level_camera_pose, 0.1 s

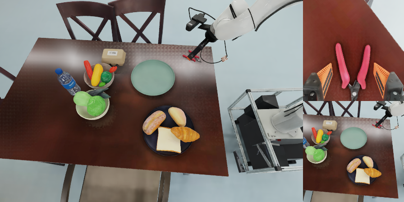R 265 779 730, -26 94 22, 65 0 76, 81. Camera 797, 0 89 45, 100 0 0
R566695433474594522565500576081

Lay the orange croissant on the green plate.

R566693427474594522565500576082
